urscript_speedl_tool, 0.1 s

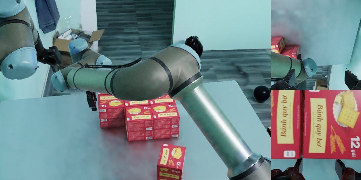R -181 1046 1204, 13 99 2, 11 0 -99, 61. L -285 615 869, -2 89 45, -100 0 -5, 87. Camera 1137, 0 62 78, 100 0 0

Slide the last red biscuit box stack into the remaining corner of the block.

speedl(in_tool([0.035, 0.020, -0.142, 0.00, 0.02, -0.14]), a=5) # right
rq_move(40) # right
speedl(in_tool([0.000, 0.000, 0.000, 0.00, 0.00, 0.00]), a=5) # left
rq_move(0) # left
